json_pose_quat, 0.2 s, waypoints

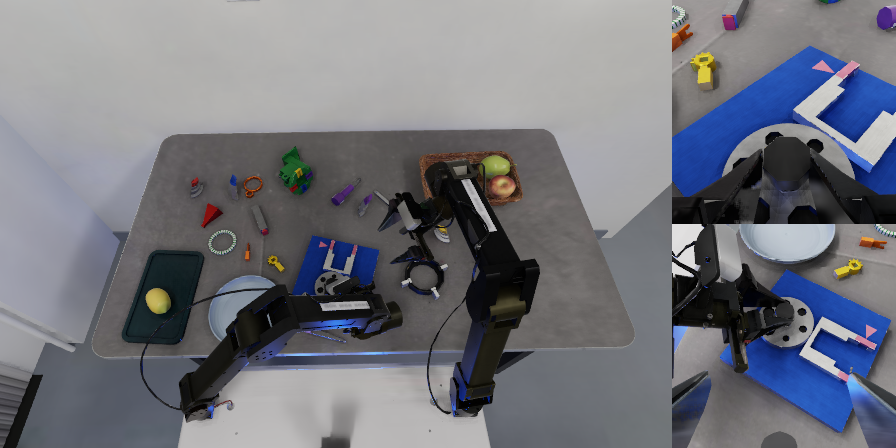R 310 -140 211, -19 69 -70, 96 26 -1, 84. L 276 -3 59, 76 41 -50, 48 -88 0, 27. Camera -121 -34 986, 53 2 -85, -1 -100 -3
{"right": {"position": [0.310, -0.140, 0.211], "rotation": [0.309, -0.560, -0.732, -0.233], "gripper": 0.084}, "left": {"position": [0.276, -0.003, 0.059], "rotation": [0.123, -0.838, -0.214, -0.487], "gripper": 0.027}}

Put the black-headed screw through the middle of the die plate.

{"right": {"rotation": [0.309, -0.561, -0.732, -0.233], "gripper": 0.085}, "left": {"rotation": [0.124, -0.838, -0.213, -0.488], "gripper": 0.000}}
